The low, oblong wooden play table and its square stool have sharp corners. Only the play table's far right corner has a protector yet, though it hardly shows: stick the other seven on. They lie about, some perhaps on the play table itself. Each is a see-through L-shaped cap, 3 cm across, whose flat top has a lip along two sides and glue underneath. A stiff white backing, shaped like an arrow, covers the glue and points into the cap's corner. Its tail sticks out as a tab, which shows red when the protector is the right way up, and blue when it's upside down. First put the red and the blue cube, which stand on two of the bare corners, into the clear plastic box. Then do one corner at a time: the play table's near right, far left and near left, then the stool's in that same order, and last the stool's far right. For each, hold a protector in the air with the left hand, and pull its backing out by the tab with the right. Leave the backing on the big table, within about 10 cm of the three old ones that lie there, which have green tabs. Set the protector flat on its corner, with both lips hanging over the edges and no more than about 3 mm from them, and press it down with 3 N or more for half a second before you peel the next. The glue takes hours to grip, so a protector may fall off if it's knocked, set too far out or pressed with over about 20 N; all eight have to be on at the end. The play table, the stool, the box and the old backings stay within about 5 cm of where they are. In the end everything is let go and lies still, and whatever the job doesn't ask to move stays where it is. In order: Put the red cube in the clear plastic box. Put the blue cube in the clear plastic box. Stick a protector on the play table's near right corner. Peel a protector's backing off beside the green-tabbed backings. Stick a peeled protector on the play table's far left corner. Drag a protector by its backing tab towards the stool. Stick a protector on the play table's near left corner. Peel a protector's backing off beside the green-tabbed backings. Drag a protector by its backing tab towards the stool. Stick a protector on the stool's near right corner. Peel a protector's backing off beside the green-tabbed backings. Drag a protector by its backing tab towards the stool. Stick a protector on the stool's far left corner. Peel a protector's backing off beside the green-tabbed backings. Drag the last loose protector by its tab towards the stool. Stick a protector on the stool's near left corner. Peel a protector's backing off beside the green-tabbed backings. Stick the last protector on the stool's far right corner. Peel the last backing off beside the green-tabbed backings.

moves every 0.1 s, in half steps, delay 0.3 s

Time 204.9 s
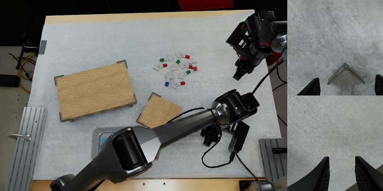C569 R579680344505599512561488578029 L553702298501600501455501411060

L503520499
L503520499
L503520499
L501516498
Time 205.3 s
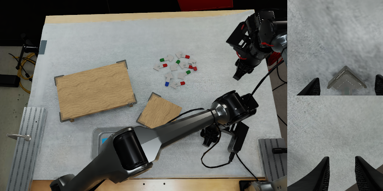C569 R579680344505599512561488578029 L553704298501600501455501411060

L501510498
hold
hold
hold
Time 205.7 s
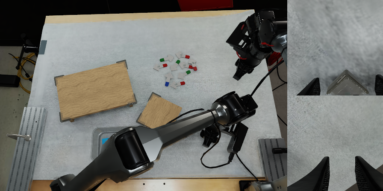C569 R579680344505599512561488578029 L553706298501600501454501411060

hold
L500498500500500500460
L500498500500500500460
L500498500500500500460
L500498500500500500460
